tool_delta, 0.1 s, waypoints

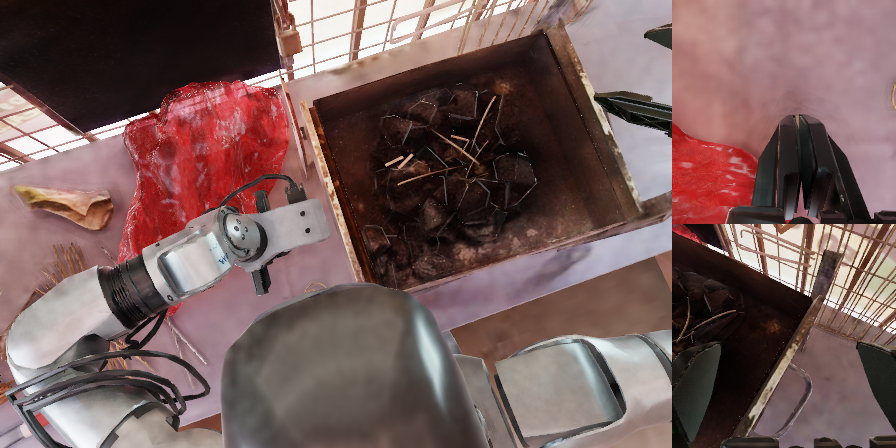R 284 452 236, -61 60 51, 67 4 75, 82. L -66 675 96, 33 94 9, 28 0 -96, 2. Camera 691, 0 98 18, 100 0 0

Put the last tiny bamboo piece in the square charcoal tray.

R500500500 L514494448499501500498
